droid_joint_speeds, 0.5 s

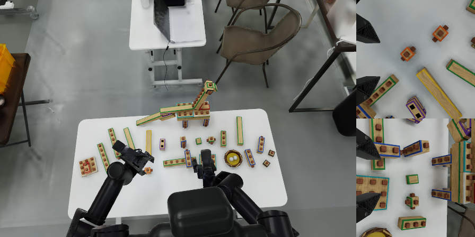R joints 0 -22 34 -110 -52 40 -50, 413 -99 134, 64 1 -77, 1 -100 0, 58. L joints -12 34 -26 -104 129 10 86, 390 184 170, 6 -17 -98, 78 -61 16, 58. Camera 7 38 1464, 45 -2 -89, -7 -100 -1

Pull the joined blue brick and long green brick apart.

[-0.16, 0.27, 0.29, 0.58, 0.41, -0.43, 0.23, 0.45, -0.16, -0.17, -0.19, 0.29, 0.15, -0.42, -0.16, 0.45]
